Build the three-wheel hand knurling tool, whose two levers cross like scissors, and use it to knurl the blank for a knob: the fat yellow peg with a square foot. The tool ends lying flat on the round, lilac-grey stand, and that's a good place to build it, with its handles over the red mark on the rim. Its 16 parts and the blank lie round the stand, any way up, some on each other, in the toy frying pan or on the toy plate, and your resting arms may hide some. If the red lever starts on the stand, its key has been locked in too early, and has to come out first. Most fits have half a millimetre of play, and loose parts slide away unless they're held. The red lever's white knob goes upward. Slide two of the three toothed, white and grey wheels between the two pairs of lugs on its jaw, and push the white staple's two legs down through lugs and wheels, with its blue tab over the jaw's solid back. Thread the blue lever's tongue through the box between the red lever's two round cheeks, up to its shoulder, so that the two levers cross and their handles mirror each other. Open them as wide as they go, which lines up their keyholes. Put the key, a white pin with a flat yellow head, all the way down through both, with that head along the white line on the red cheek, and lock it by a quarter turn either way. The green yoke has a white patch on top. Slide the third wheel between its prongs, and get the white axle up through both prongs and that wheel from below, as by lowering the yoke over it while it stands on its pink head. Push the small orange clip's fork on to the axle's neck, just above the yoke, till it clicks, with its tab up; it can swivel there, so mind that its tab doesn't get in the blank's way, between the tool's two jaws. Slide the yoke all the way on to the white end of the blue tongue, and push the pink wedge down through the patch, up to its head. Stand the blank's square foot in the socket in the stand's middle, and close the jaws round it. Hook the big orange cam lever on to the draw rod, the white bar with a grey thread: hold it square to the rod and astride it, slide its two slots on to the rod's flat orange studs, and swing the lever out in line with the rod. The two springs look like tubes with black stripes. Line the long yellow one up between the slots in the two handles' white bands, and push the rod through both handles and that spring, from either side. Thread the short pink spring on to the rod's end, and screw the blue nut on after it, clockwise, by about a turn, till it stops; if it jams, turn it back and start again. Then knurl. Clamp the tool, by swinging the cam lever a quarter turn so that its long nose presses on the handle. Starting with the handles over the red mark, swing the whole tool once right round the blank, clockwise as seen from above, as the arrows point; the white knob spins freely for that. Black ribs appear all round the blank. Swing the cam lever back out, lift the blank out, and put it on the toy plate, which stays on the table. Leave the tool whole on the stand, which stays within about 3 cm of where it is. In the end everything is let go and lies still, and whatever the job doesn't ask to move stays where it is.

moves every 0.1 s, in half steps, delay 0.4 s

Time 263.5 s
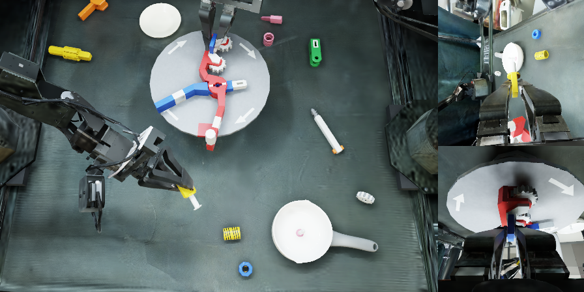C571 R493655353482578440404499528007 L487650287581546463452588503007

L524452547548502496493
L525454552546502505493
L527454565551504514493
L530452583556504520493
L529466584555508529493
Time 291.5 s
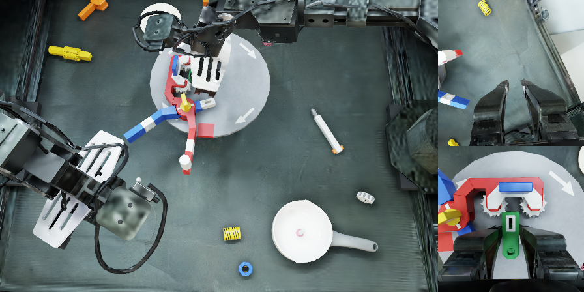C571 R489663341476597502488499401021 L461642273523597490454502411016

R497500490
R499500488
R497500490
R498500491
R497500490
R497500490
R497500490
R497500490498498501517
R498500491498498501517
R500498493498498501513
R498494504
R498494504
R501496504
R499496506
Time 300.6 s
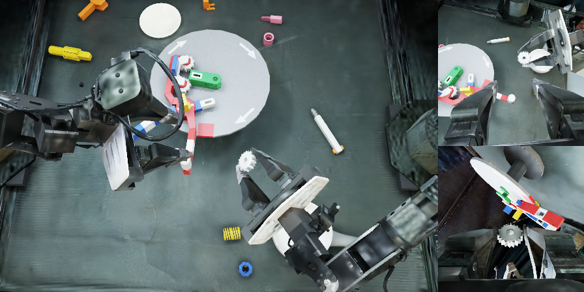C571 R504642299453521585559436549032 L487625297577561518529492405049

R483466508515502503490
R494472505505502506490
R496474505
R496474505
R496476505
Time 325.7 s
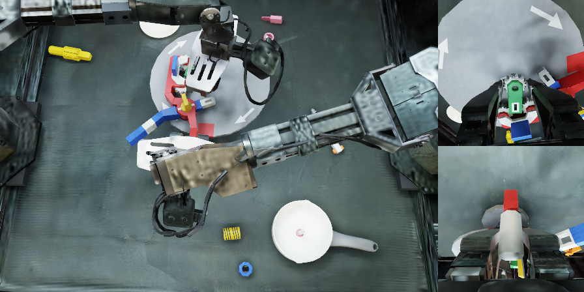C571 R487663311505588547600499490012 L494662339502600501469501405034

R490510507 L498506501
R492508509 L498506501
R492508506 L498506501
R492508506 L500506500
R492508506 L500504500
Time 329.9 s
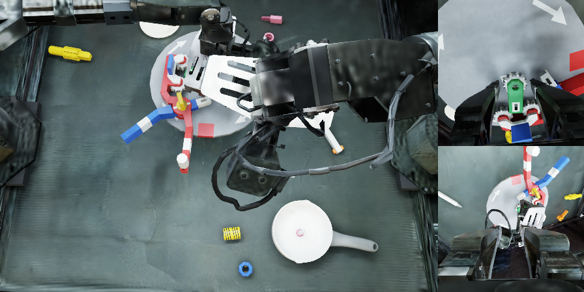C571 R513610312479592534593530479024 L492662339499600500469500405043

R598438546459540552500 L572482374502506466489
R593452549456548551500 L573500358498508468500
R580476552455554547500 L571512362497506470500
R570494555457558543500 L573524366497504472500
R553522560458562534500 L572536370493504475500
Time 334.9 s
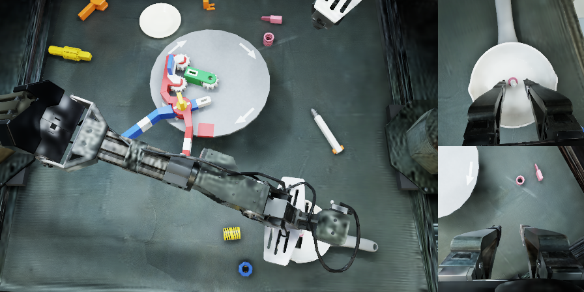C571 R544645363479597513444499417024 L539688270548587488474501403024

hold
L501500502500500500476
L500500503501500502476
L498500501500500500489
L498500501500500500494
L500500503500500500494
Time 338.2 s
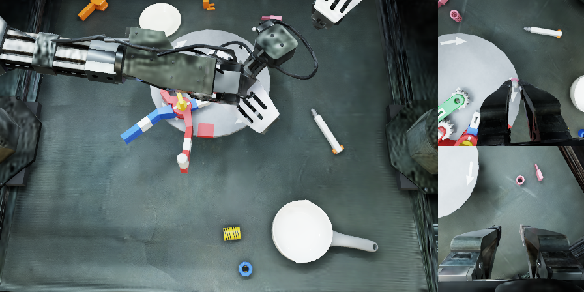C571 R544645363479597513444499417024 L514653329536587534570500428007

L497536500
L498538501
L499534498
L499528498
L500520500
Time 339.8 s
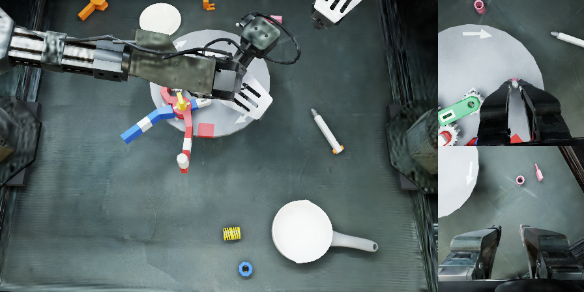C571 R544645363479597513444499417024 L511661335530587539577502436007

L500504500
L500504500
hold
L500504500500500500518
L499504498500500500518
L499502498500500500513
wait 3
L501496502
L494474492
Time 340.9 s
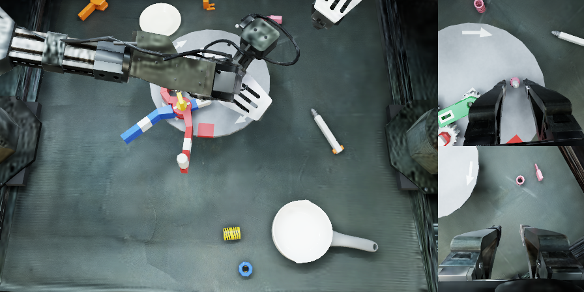C571 R544645363479597513444499417024 L511662335530587539577502436023

L485450481
L481426479500504500500
L482410476500510500500
L475424494500536513513
L466442511499558526513
L457464526496566531507
L451476538492566532500
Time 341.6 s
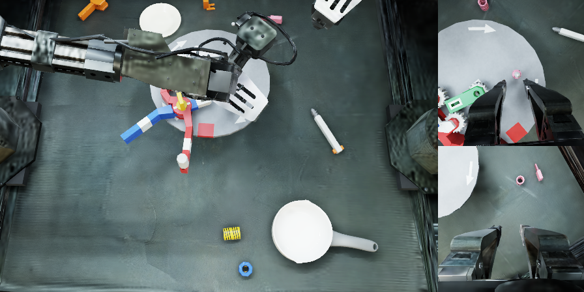C571 R544645363479597513444499417024 L507655332528588539575505434023

L450488536489568531500
L446498531486570531500
L447506530482570526500
L448512527480570523500
L460518520478560517500
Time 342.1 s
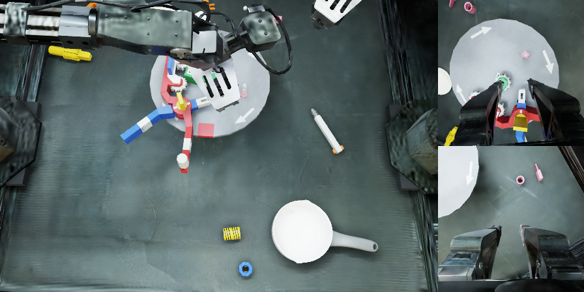C571 R544645363479597513444499417024 L498650336521595523527517405036

L470524513478550514500
L484516505485528507500
L493512500491510504500
L498506497
L499506496
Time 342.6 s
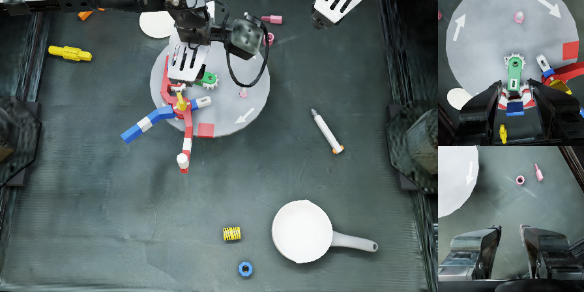C571 R544645363479597513444499417024 L488654341510599502472505404036

hold
hold
hold
hold
hold
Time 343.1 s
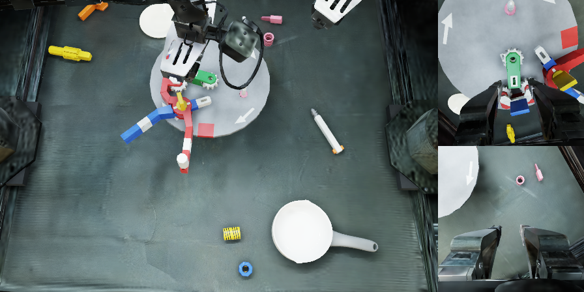C571 R544645363479597513444499417024 L487655341508600499468501405036

hold
hold
hold
hold
L501514502
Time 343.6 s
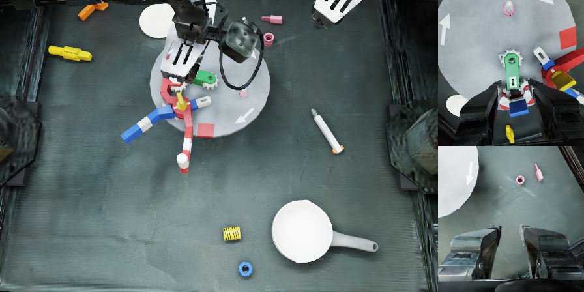C571 R544645363479597513444499417024 L487656341508600498468500405036

L501534502
L501542502
L499546498
L496530498
L493518498
L493510498
L496508498
L495508496
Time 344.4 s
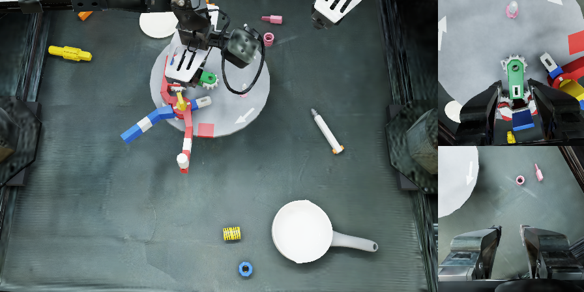C571 R544645363479597513444499417024 L488662341509600498468501405036

L495506496
L496504498
hold
hold
hold
hold
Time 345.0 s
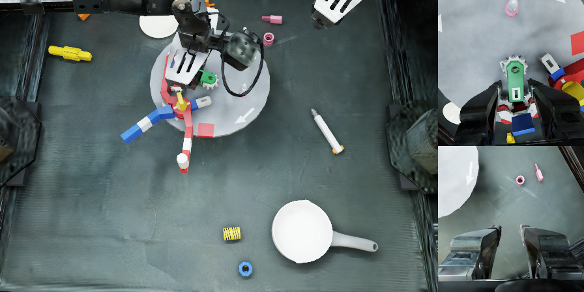C571 R544645363479597513444499417024 L487663341508600498468501405036

L500500500502500499495
L499500498502500499495
L500500500502500499495
L502496499500500500495
L500496500500500500495
L502498499500500500495
L503496500502500499495
L502498499500500500495
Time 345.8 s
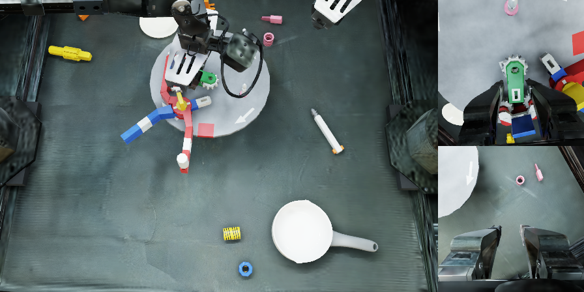C571 R544645363479597513444499417024 L487663341508600498468501405029

L500498500500498500495
L502498499499498498495
L503498500500500500495
L502498499502500499495
L502496499502500499495
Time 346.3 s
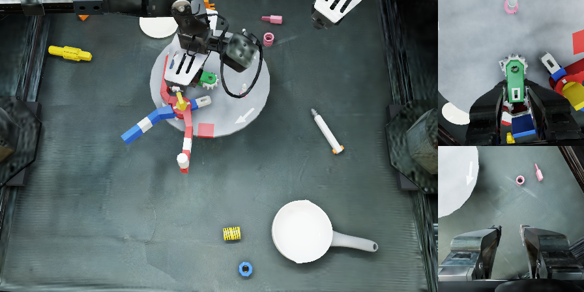C571 R544645363479597513444499417024 L487663341507600498468501405021

L503498500499500498508
hold
hold
hold
hold
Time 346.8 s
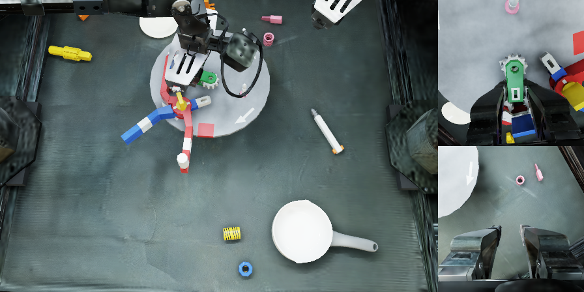C571 R544645363479597513444499417024 L487663341508600498468501405021

R499474498506496505500
R497448500511494511500
R490406493522482519500
R480378487530472520500
R464364470537458515500
R454362457539446511500
R441380439539434498507
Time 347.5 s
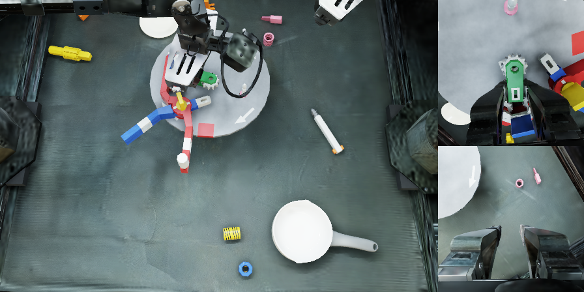C571 R544638363474595518446501416024 L487663341508600498468500405021

R431392432540430490507
R422418421538426481500
R418440419539428475500
R416464416540430470500
R413478413539432465500
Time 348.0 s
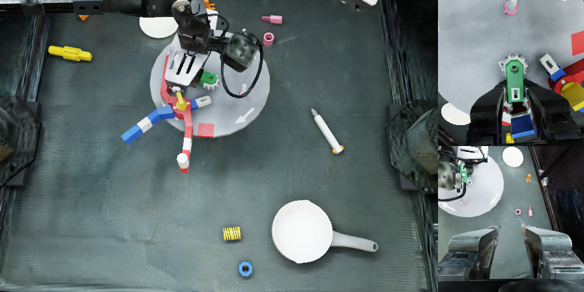C571 R534610354459587529485524404030 L487663341508600498468500405021

R410498412540436460500
R411512410541438458500
R411534410543442454500
R411548407544446452500
R419566414544454452500 L500490500
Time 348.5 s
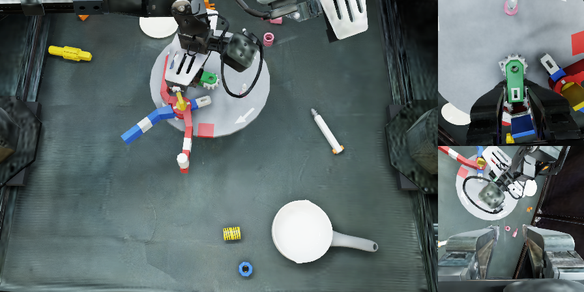C571 R515603336464587532544547423031 L487663341508600498468500405021

R424578417541458451500 L500484500
R435586431536466455500 L502468499500496500500
R445592441533474457500 L502454496502492499500
R458594452531480461500 L513444490502480499500
R467598460528482464500 L519440485500474500500
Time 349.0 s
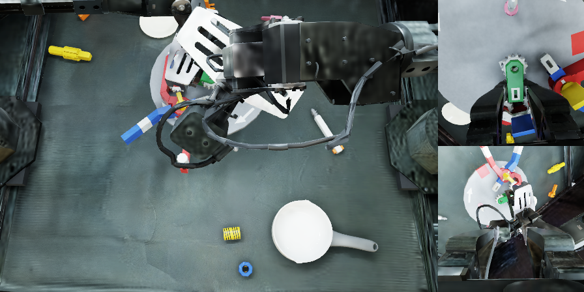C571 R496616317481585549585539466031 L487662341508600498468500405021

R477590470523486467500 L528444474500468500500
R484582479519490473500 L536454468500464503500
R492562486514492479500 L542470463501456504500
R496546488511494484500 L546480462499450506500
R498526491507496490500 L550504460501450504500
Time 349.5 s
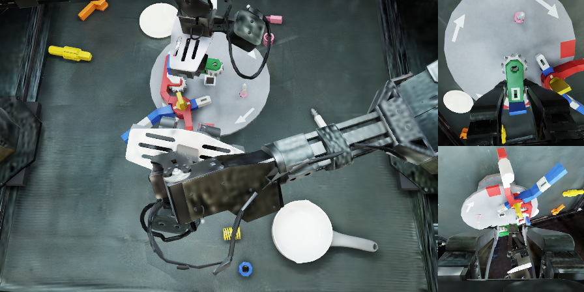C571 R485640307498576565598514487031 L490649341510599500485501401021

R501514492507496492500 L548524461500450503500
R501506492505496496500 L534540472500464503500
R501506492505496496500 L518546481501478504500
R501506494505496496500 L510540490502490503500
R500506497502496496500 L504538492
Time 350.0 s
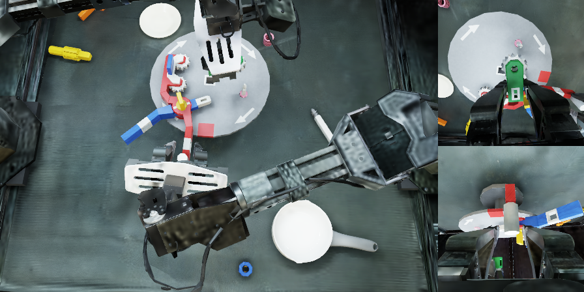C571 R484653306506571571600502490031 L501645334509600503525501403021

R502504503 L498528491
R504504509 L497522492
R505504514 L497518492
R503496518 L494520492
R503490523 L496520491
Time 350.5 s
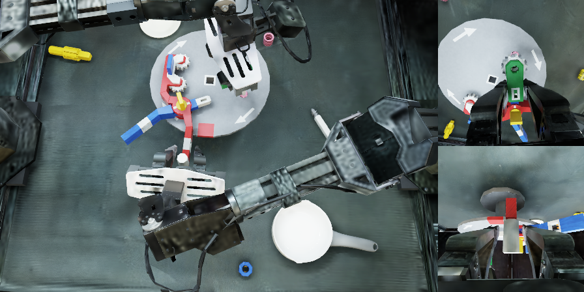C571 R484658306507569572600498491031 L504649333509599504534501406021

R504486525 L494518492
R505484526501502504500 L497514492
R504484525501502504500 L498508497
R503478518500502507500 L499504498
R501472512500502507500
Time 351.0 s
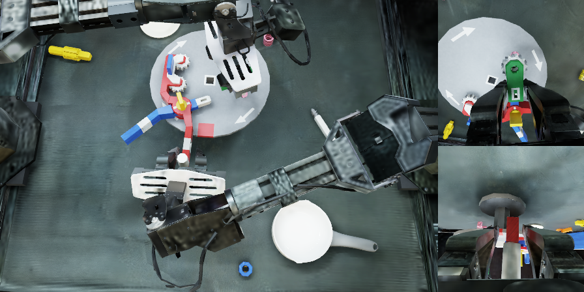C571 R484664308508568572600496493031 L504651332508600505534502406021

R500468507499502506500
R502466506
R501466504
R502468506
R501474504
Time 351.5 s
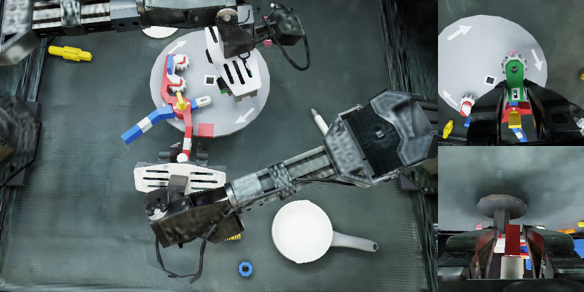C571 R485667311508568572600496493031 L503652332507600505534502406021

R501484504
R501494504
hold
hold
hold
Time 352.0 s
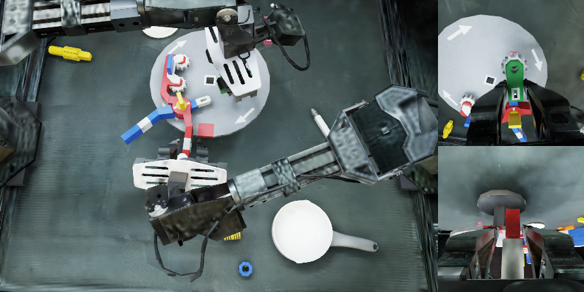C571 R485663311507569572600498492031 L503652332507600505534502406021

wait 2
R500500500500500500469
R500498500500500500469
R500498500500500500483
R500500497500498500489
R500500500500500500489
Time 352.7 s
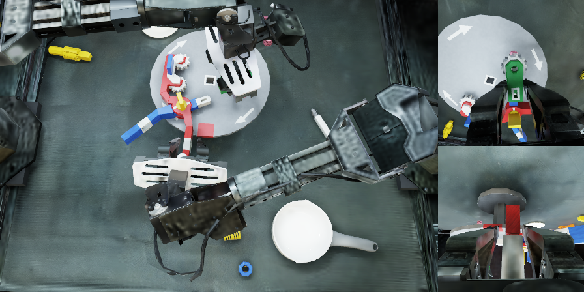C571 R485662311507569572600499492017 L503652332507600505534502406021

R500500500500500500489
hold
hold
hold
hold
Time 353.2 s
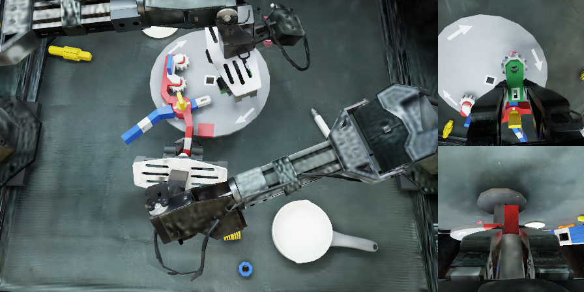C571 R485662311507569572600498492012 L503652332507600505534502406021

hold
L499504496
L500506493497500500500
L500504497
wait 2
L502496499
L502496499
L502496499
L501496502
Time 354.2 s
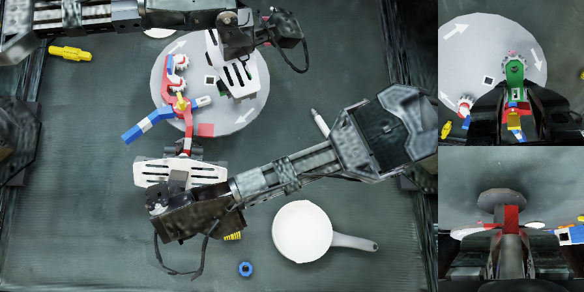C571 R485662312507569572600498492012 L503653331507600503534501406021

L500496500
L502496499
hold
L500496500
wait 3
L500502500
L501506502
L500510503
L500512500
L497514500
L497516500
L497520500
L498522501
L500522500
L498520501
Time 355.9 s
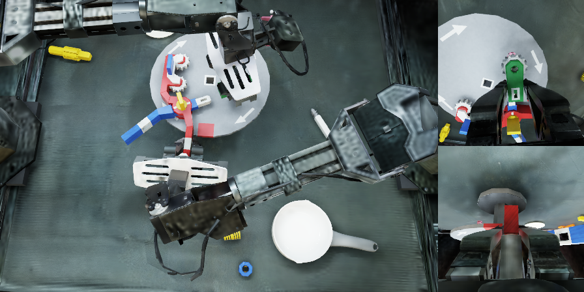C571 R485662312507569572600498492012 L503655331507600503534501406021

L497520500
L498518501
L500516500
L498520501
L498516501
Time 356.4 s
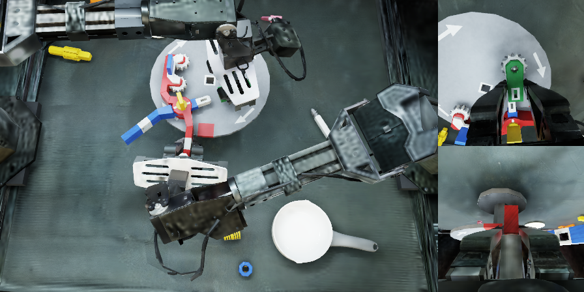C571 R485662312507569572600498492012 L503660331507600503534501406021

L498512501
L498510501
L497508500
L497508500
L498506501
